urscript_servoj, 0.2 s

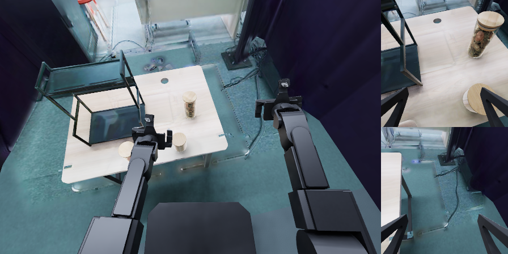R joints -5 8 -1 -86 1 -1 34, 601 -274 268, 83 -11 -55, -4 -99 15, 99. L joints -4 -1 -5 81 -2 1 -23, 533 175 182, 81 -3 -59, -7 -100 -5, 99. Torso joints 20. Base. Camera 218 25 790, 47 2 -88, -1 -100 -2
servoj([-0.0864, 0.1330, -0.0093, -1.4930, 0.0199, -0.0149, 0.5984]) # right
rq_move(2) # right
servoj([-0.0683, -0.0125, -0.0843, 1.4132, -0.0428, 0.0242, -0.4010]) # left
rq_move(2) # left
set_torso([0.020])
set_base([0.000, 0.000, 0.0000])

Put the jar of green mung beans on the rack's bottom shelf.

servoj([-0.0770, 0.0026, -0.0930, 1.3890, -0.0484, 0.0332, -0.3614]) # left
set_base([0.000, 0.000, 0.0001])
